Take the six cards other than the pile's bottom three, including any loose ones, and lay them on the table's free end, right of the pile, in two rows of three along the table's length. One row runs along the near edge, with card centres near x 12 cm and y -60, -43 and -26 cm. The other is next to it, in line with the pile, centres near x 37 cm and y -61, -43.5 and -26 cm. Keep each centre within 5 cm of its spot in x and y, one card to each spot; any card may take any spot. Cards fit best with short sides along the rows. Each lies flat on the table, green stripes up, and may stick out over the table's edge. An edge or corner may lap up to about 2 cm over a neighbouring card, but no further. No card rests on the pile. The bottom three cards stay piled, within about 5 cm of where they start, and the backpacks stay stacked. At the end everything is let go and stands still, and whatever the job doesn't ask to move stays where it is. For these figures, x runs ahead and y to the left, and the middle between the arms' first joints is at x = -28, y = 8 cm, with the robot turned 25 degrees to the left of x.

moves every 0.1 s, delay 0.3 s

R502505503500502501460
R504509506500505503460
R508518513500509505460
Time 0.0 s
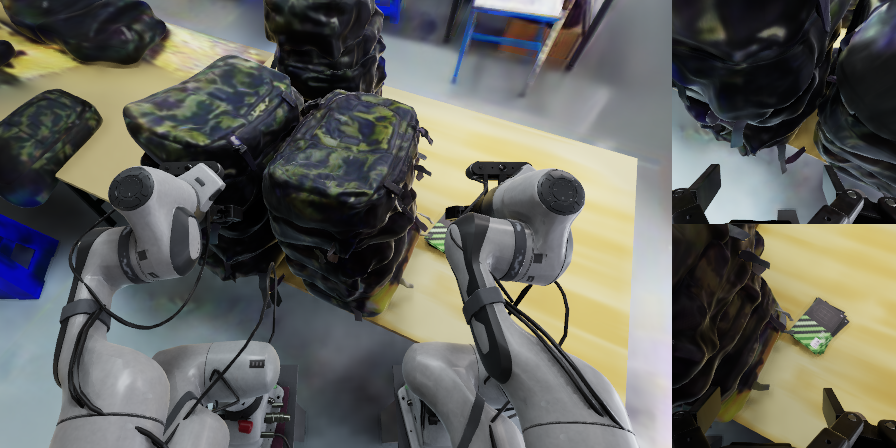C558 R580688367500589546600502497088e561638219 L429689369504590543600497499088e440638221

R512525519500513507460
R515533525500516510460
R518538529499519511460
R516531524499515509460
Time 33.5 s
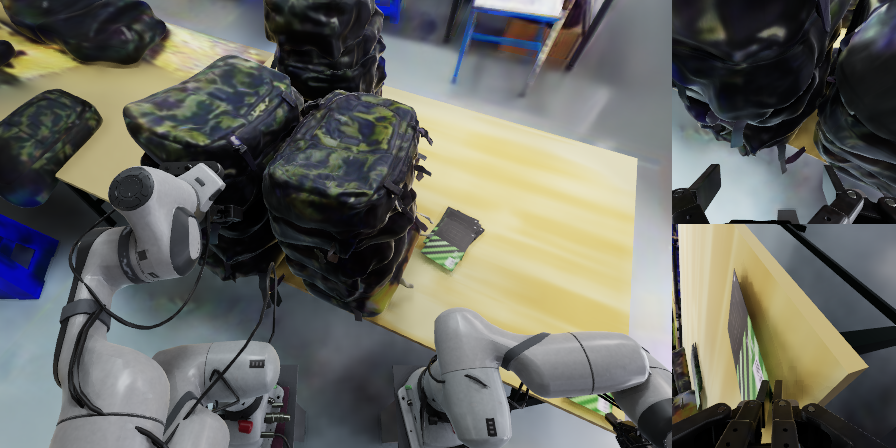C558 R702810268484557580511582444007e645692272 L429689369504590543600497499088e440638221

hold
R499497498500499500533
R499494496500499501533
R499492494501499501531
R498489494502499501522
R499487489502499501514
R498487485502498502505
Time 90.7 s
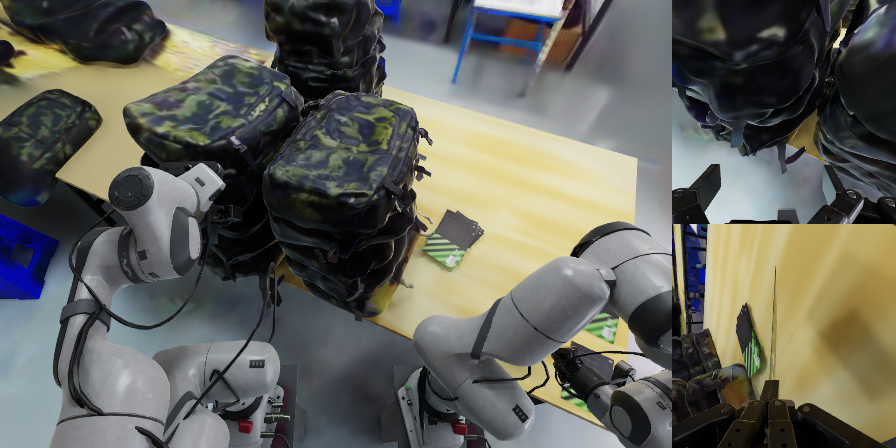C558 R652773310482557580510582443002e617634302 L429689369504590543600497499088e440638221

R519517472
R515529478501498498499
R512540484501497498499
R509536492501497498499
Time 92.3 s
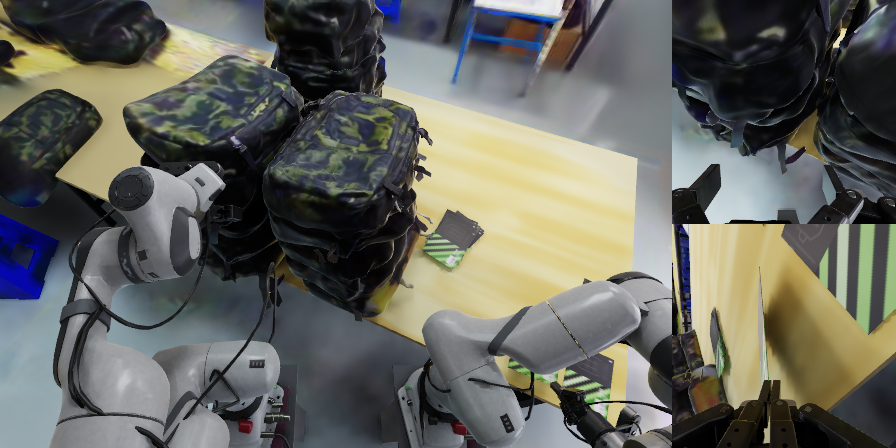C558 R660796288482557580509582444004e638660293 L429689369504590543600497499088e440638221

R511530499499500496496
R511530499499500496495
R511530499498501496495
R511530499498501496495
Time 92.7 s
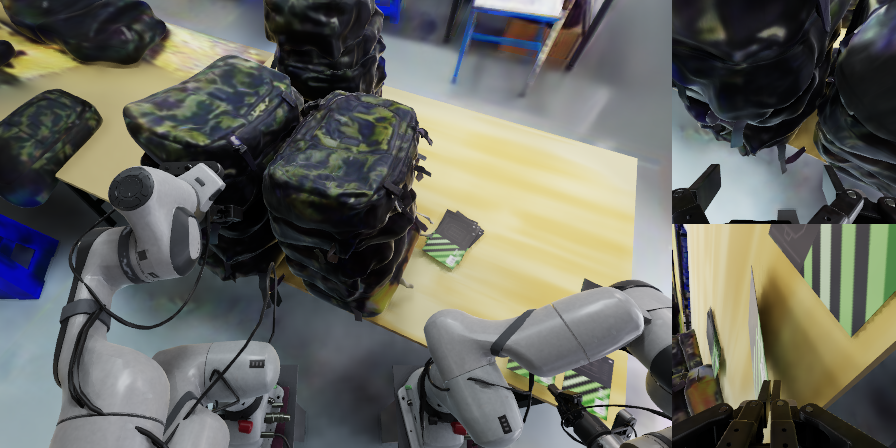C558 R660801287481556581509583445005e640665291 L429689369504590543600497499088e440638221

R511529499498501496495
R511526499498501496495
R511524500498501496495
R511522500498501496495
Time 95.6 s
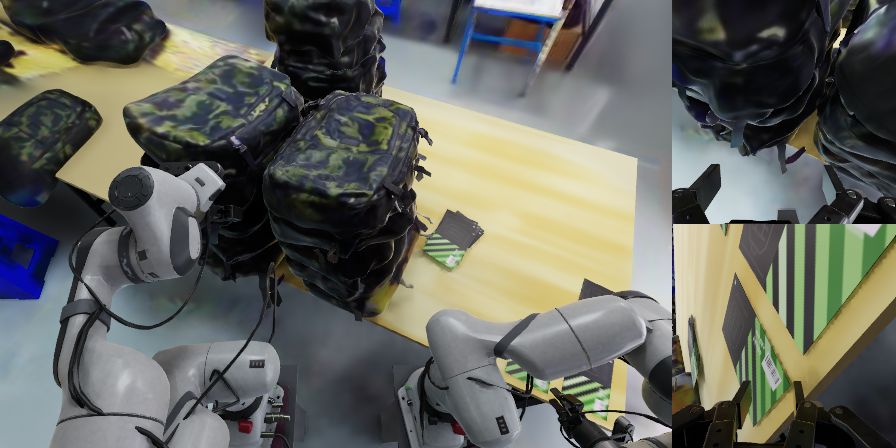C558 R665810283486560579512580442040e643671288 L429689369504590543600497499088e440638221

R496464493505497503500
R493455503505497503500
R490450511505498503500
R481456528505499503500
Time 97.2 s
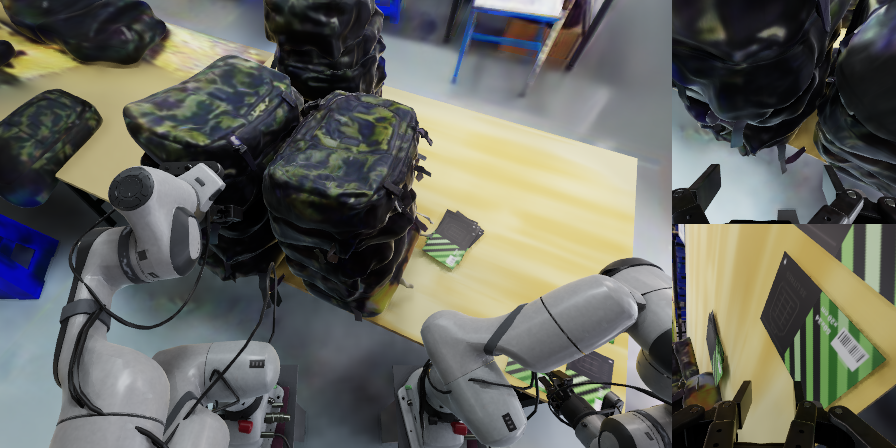C558 R653796299487559580508581442040e633652297 L429689369504590543600497499088e440638221

R474493548
R477492540503500499500
R477493541
R477493542502500499500
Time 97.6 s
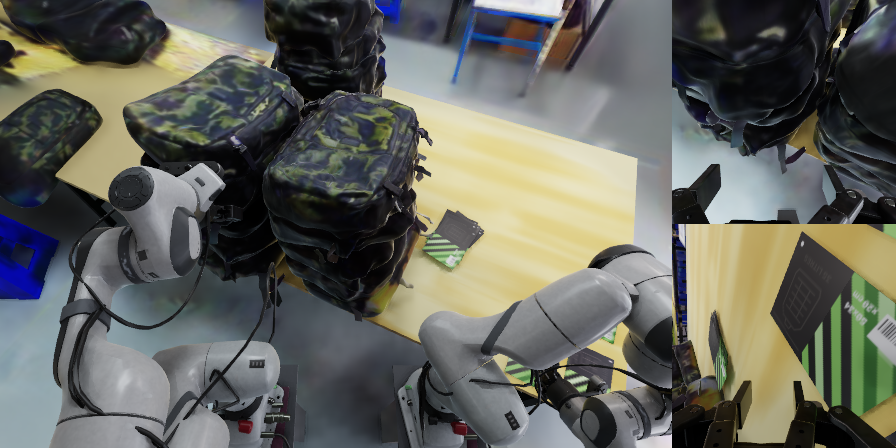C558 R648797309489559580507581441040e630649301 L429689369504590543600497499088e440638221

R475494547502501499500
R478493539
R476493540
R476494541502500499500
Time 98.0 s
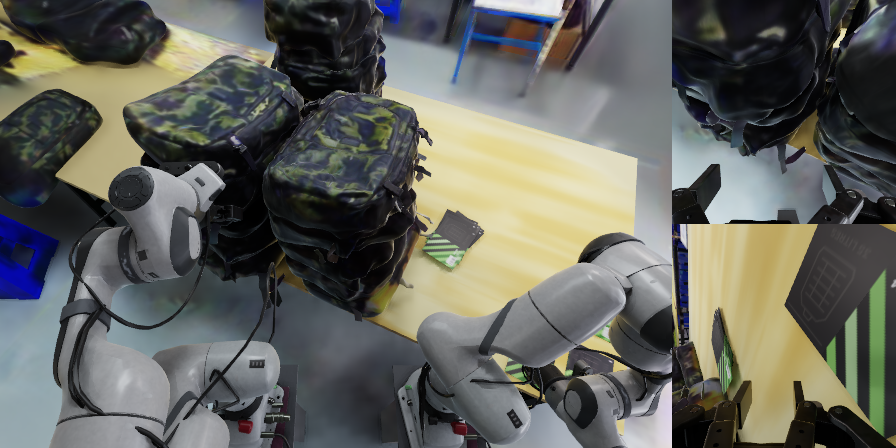C558 R643797320490559580506581442040e627647305 L429689369504590543600497499088e440638221

R474494546
R477494537e487489507
R476494539502499499500e486489509
R477493541502500499500
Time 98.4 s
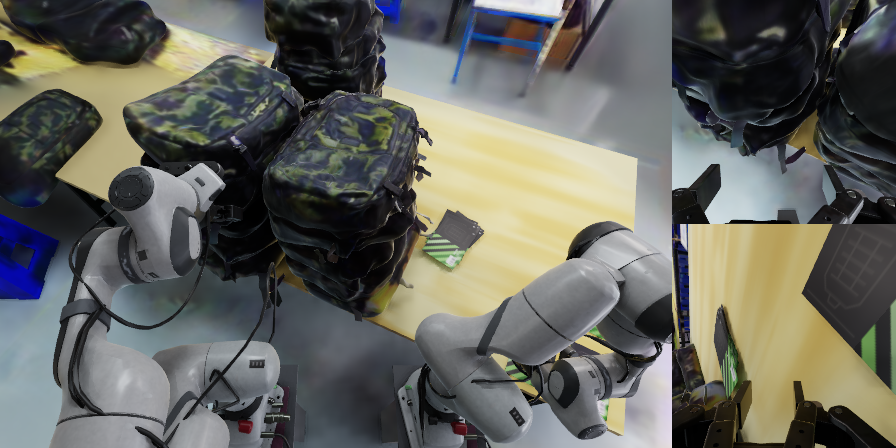C558 R637797330492558581505581442040e624645309 L429689369504590543600497499088e440638221

R475494545
R478494536
R476494538501499499500
R476494540
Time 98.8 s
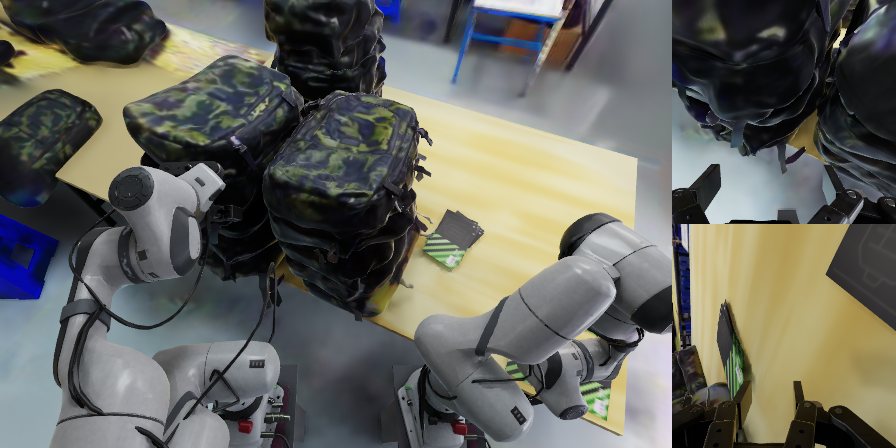C558 R632798341493558581504581442040e621643313 L429689369504590543600497499088e440638221

R474495545501500499500
R477494536
R476495537502499499500
R477495538502500498500
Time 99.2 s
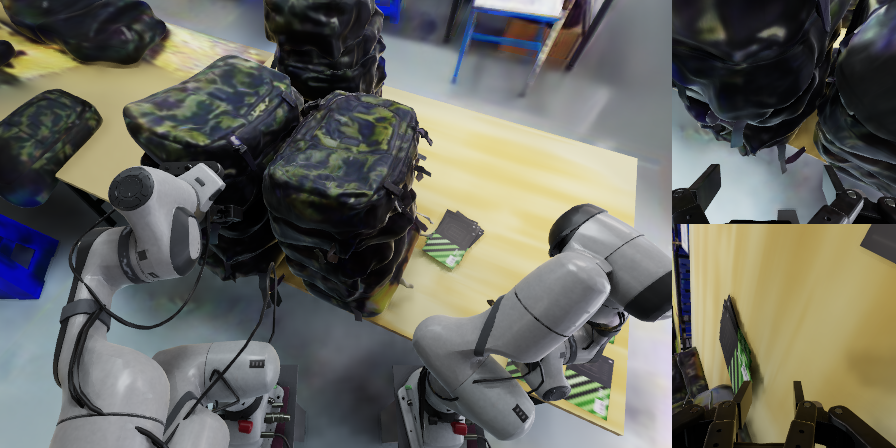C558 R626798351494558581502581442040e617642317 L429689369504590543600497499088e440638221

R475495543
R478495534
R477495536501499499500
R478496539
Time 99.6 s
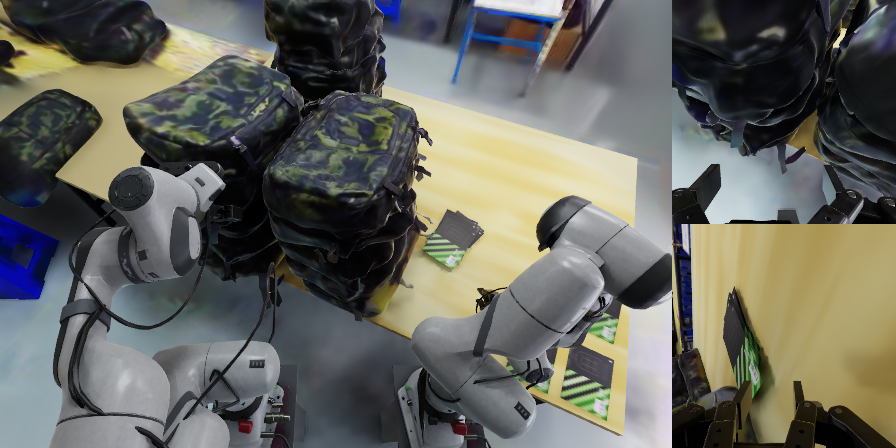C558 R621799361496558581501581442040e614642321 L429689369504590543600497499088e440638221

R477496544501500499500
R481496535
R481500537
R483504537501499498500
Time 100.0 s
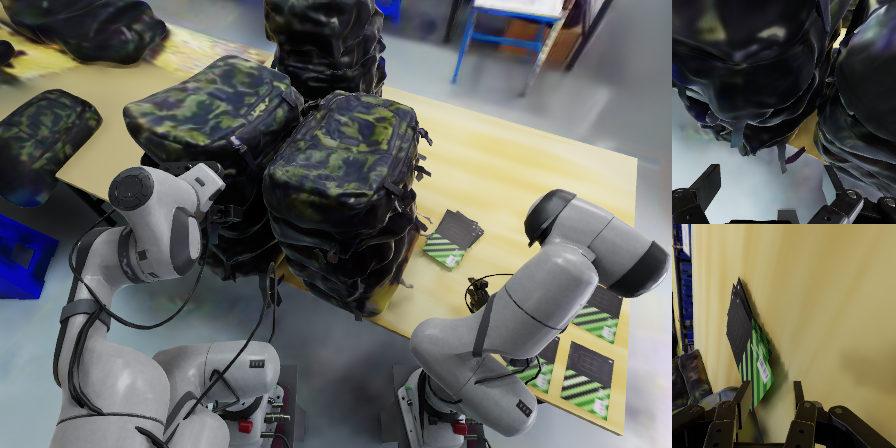C558 R615799371497558581500581442040e610642325 L429689369504590543600497499088e440638221

R487504531
R488512529
R490518525
R493520521
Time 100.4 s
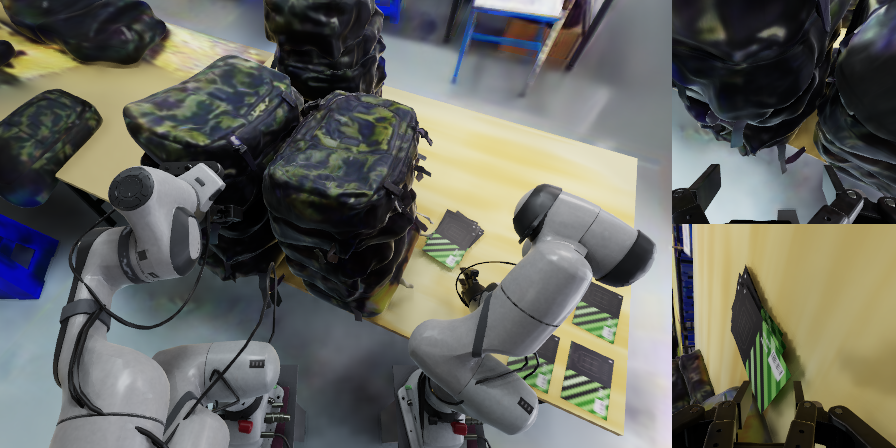C558 R610799380498558581500581442040e606642329 L429689369504590543600497499088e440638221

R494523518
R495523515
R495521514
R495518513
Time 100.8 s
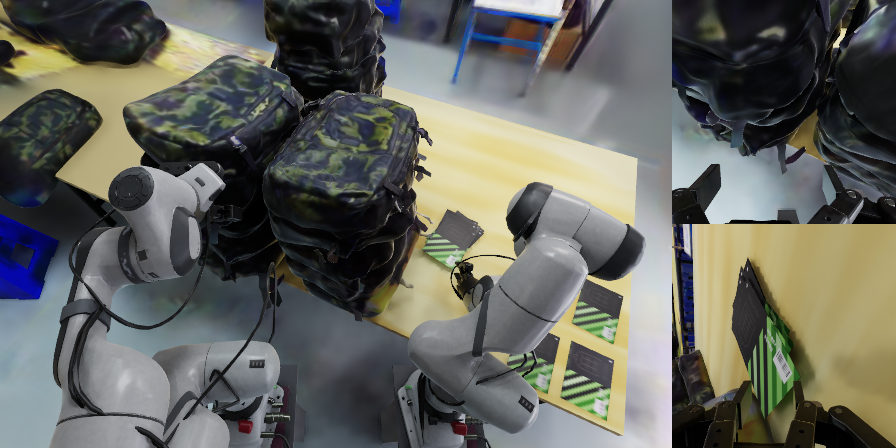C558 R608801386499558582500582442040e605644332 L429689369504590543600497499088e440638221

R495516513
R494515512
R494512511
R494512510
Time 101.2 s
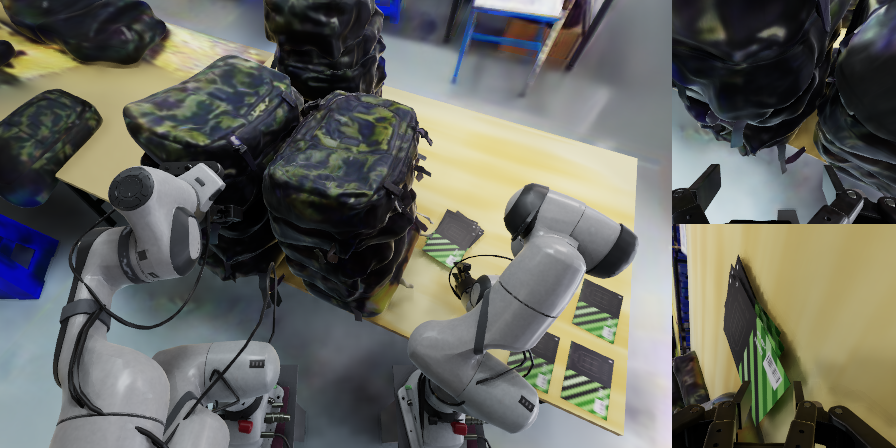C558 R608806388499558581500581442040e606648334 L429689369504590543600497499088e440638221

R494512510
R494510509
R494508509
R494506509
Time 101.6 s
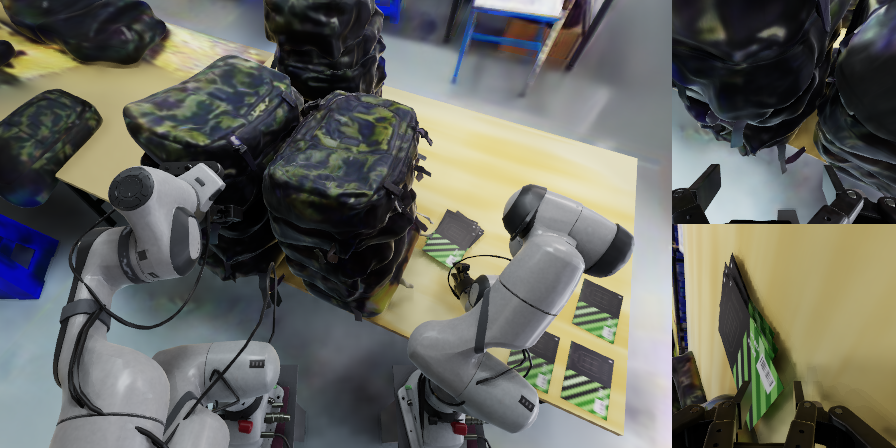C558 R608808388498559581500581441040e607651336 L429689369504590543600497499088e440638221

R494504509502498499500
R494503509502498499500
R495503507
R497502505
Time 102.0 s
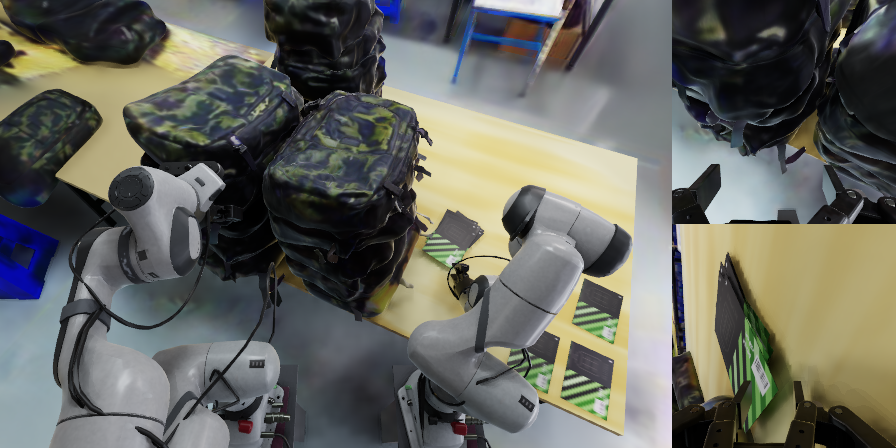C558 R608810389498559581500581441040e607652337 L429689369504590543600497499088e440638221

R499501503
hold
hold
R502498499
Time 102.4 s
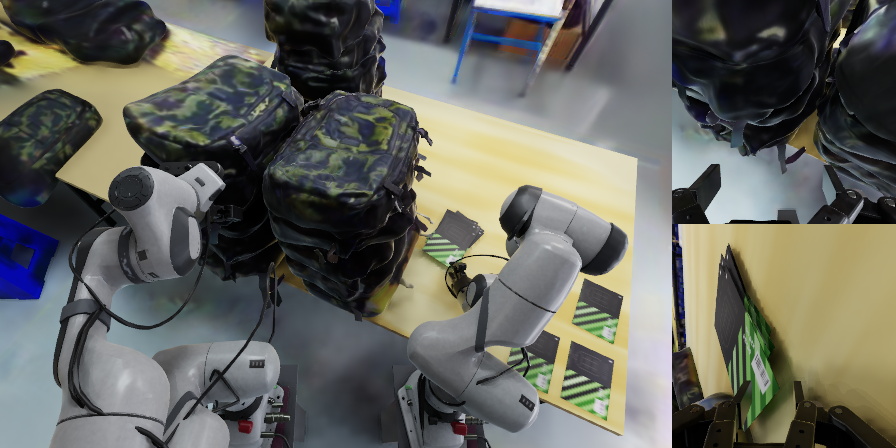C558 R606811391497558581501581442040e607653338 L429689369504590543600497499088e440638221

R502498499
R502498499
R502498499
R502498499
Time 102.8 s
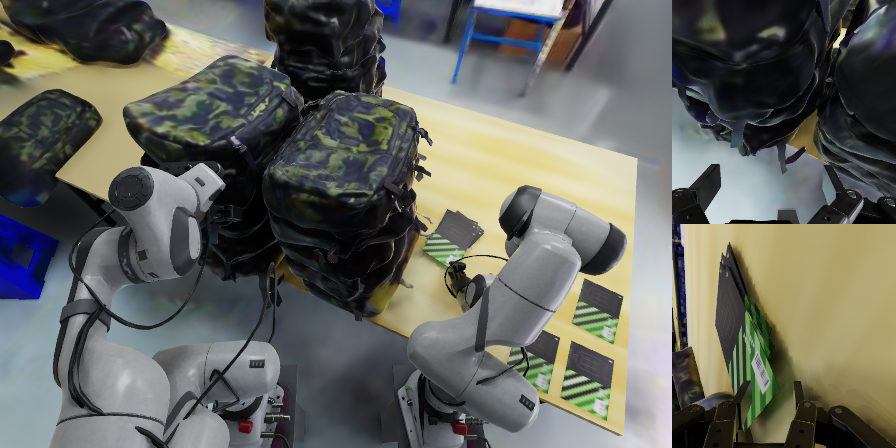C558 R606811391497558582501582442040e607654338 L429689369504590543600497499088e440638221

R502498499
R502498499
R501498499
R501498499
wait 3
R499498500
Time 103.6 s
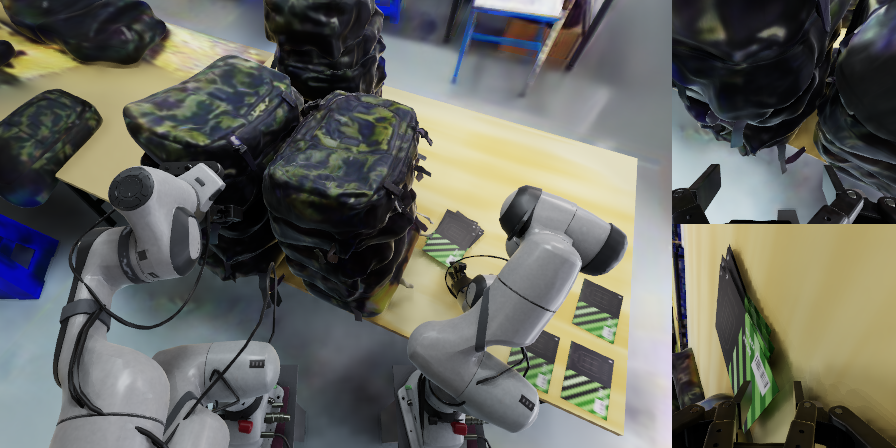C558 R606811391498557582501582443040e607654338 L429689369504590543600497499088e440638221

R500499501
R502500502
R502501504
R502501506
R502502508
R501502509
R500503508
R498503506
R497504504
R496504503
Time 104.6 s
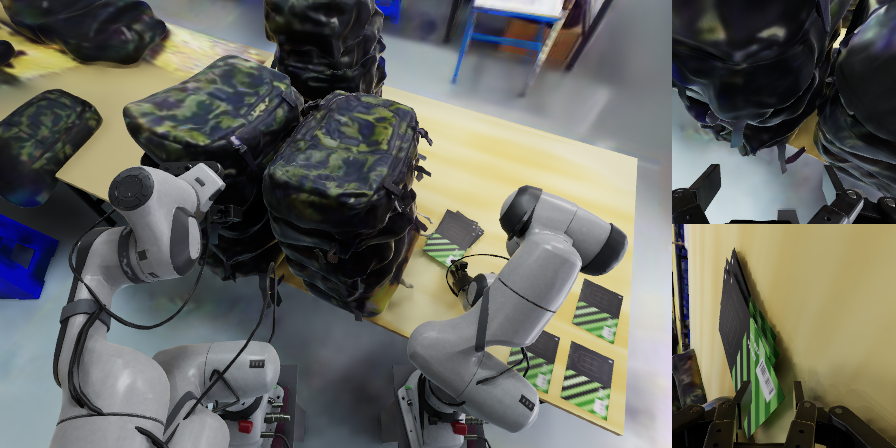C558 R608810393498557582502582443040e607654338 L429689369504590543600497499088e440638221

R496504503
R496504503
R496504503
R497504503
R498505501
R499504500
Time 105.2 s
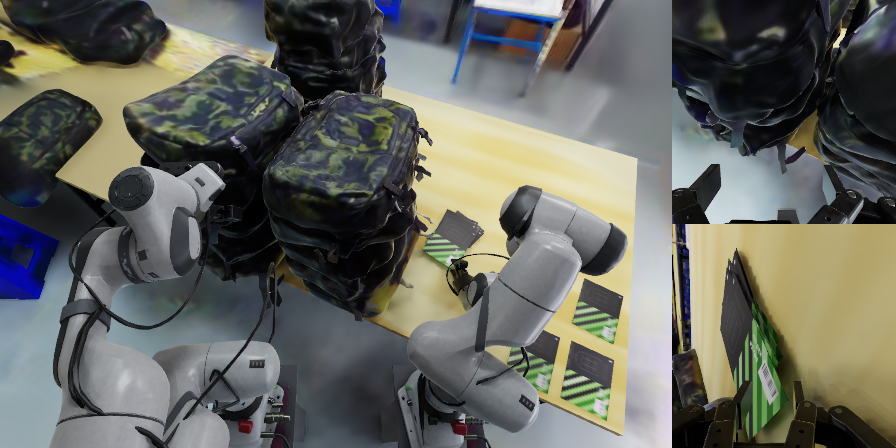C558 R608810393498556583502583444040e607654338 L429689369504590543600497499088e440638221

R500504499
R501503499
R501502499
hold
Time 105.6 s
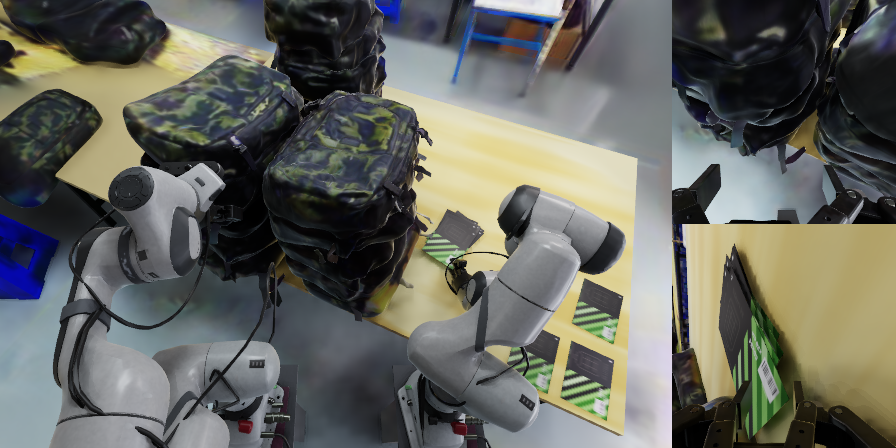C558 R607810394497557582501582443040e606654338 L429689369504590543600497499088e440638221

hold
R501500498500500500460
R501498497500500500460
R504496495500498500463
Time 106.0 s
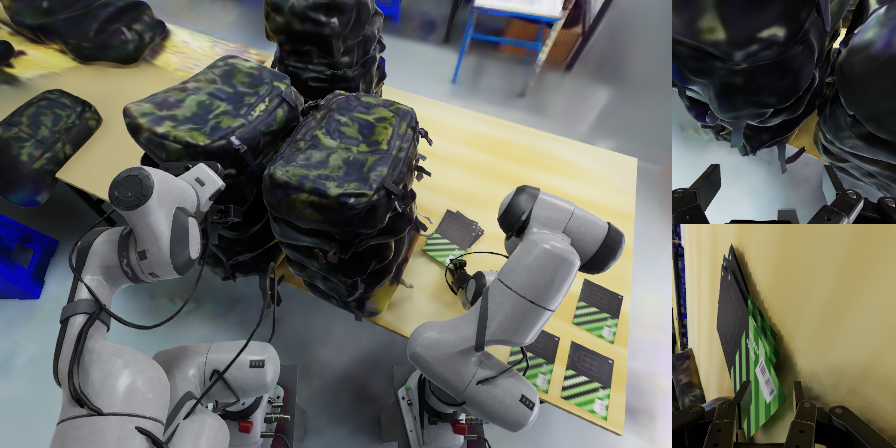C558 R607811394497558582501582442040e606654339 L429689369504590543600497499088e440638221

R508495493500497500472
R516490493501492500481
R524486492501489500488
R529477494500486500489
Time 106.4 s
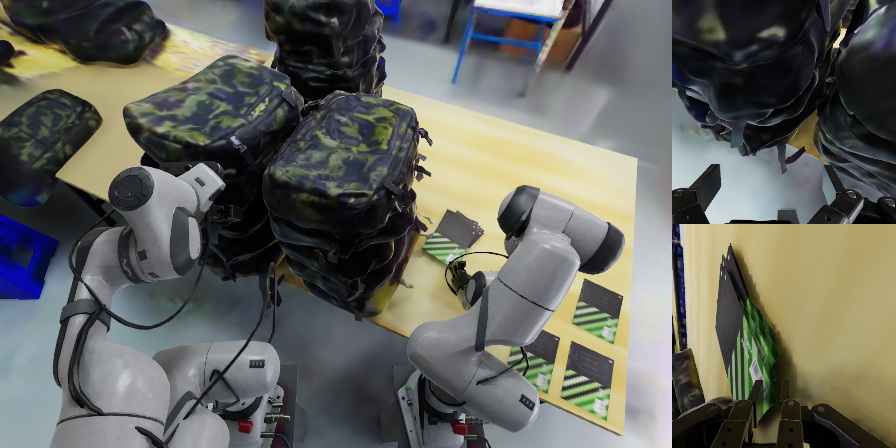C558 R607811393497558581501582442016e607654338 L429689369504590543600497499088e440638221

R530470496500486500489
R524458502500488500490
R517449505500490500490
R506438511499493500491
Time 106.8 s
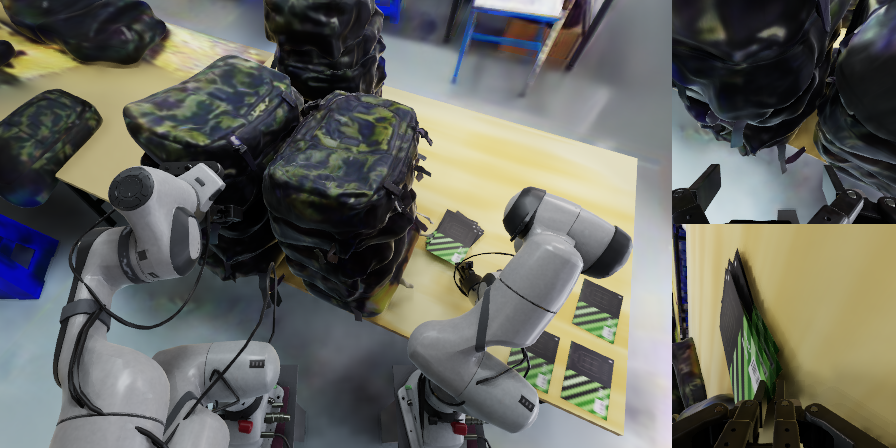C558 R613809393489557581507582443011e608653336 L429689369504590543600497499088e440638221

R497430515499495500491
R491423510499497500492
R486420504499497500493
R485439497500497501495
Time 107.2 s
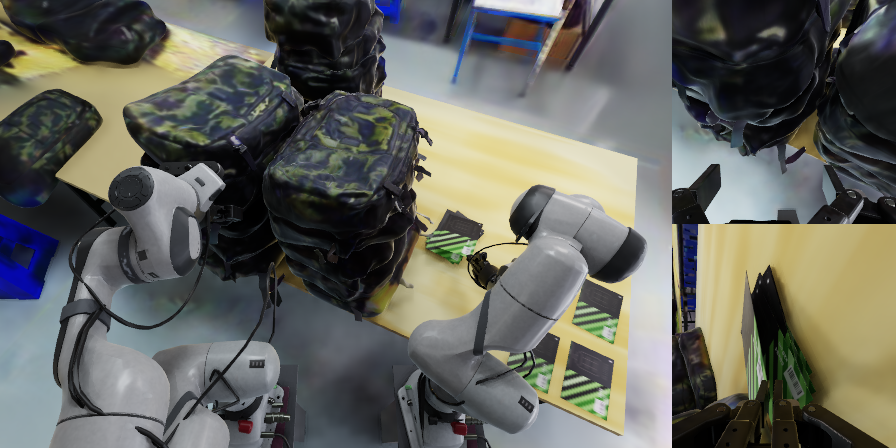C558 R621797397483557580512582444008e606645331 L429689369504590543600497499088e440638221

R487460491
R488480488
R488492488
R490496490
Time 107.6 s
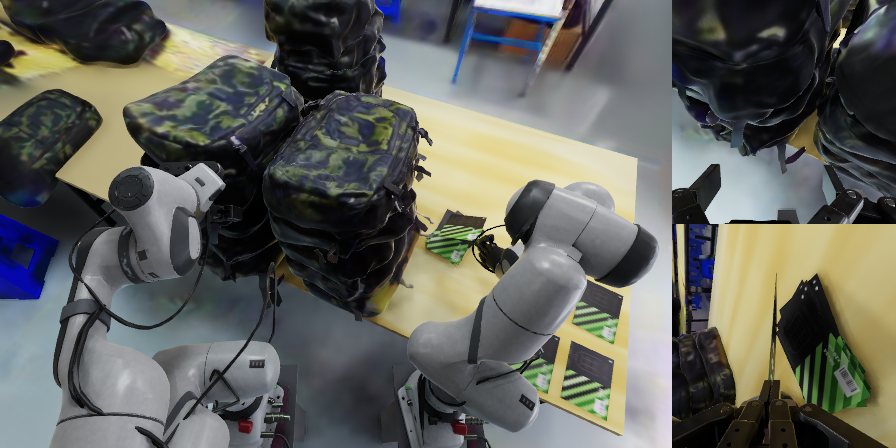C558 R621778402483557580513582444003e598632324 L429689369504590543600497499088e440638221

R491495492
R494493495
R497492497
R499493499
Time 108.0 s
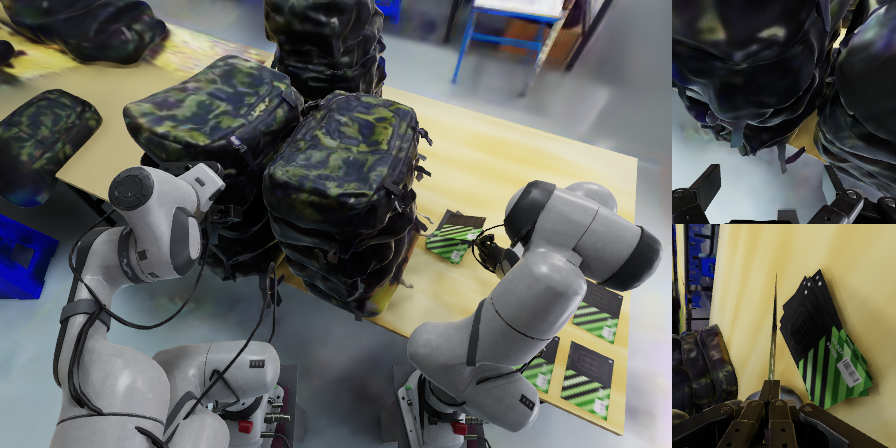C558 R618777399481558579513582444003e596629321 L429689369504590543600497499088e440638221

R500495500
R500498500
R499500501
hold
